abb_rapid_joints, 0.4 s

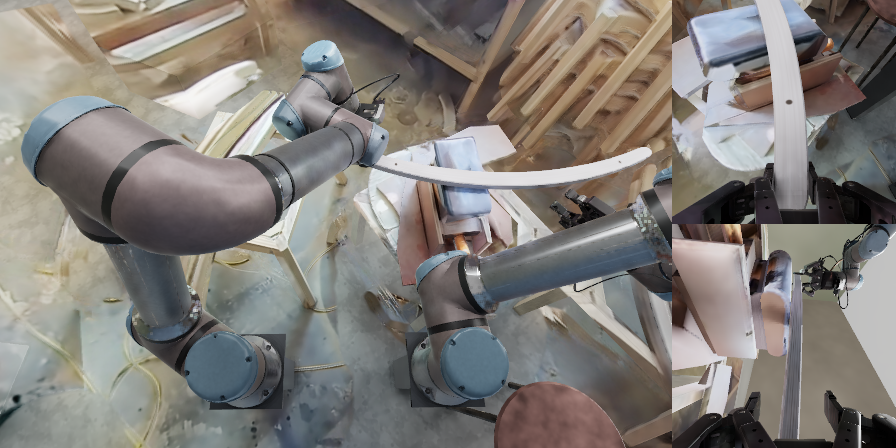R joints 7 -47 99 -50 -35 -95, 394 -557 188, 75 66 2, -6 4 100, 68. L joints 57 -70 105 -129 -111 -103, 509 -60 216, -13 -33 -93, -94 34 1, 35. Camera -34 14 1018, 41 1 -91, -1 -100 -1
T_ROB_R: MoveAbsJ [6.9,-47.1,98.9,-49.7,-34.9,-95.0], vmax, fine, tool0;
T_ROB_R: g_MoveTo 67.7;
T_ROB_L: MoveAbsJ [57.0,-70.2,105.4,-129.2,-111.2,-103.3], vmax, fine, tool0;
T_ROB_L: g_MoveTo 35.1;

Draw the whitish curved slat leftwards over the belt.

T_ROB_R: MoveAbsJ [7.0,-46.8,99.0,-49.5,-34.9,-95.1], vmax, fine, tool0;
T_ROB_L: MoveAbsJ [58.1,-71.0,106.3,-128.8,-111.1,-102.1], vmax, fine, tool0;
T_ROB_L: g_MoveTo 0.0;
